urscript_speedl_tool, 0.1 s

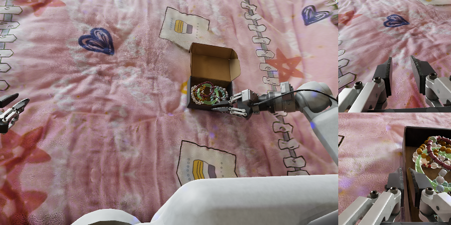R 304 815 459, -83 55 10, 4 -12 99, 12. L -244 682 360, 34 50 80, 92 0 -40, 24. Camera 873, 16 87 46, 98 -18 0

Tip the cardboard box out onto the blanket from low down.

speedl(in_tool([0.000, 0.000, 0.000, 0.00, 0.00, 0.00]), a=5) # right
rq_move(252) # right
speedl(in_tool([0.000, 0.000, 0.000, 0.00, 0.00, 0.00]), a=5) # left
rq_move(195) # left
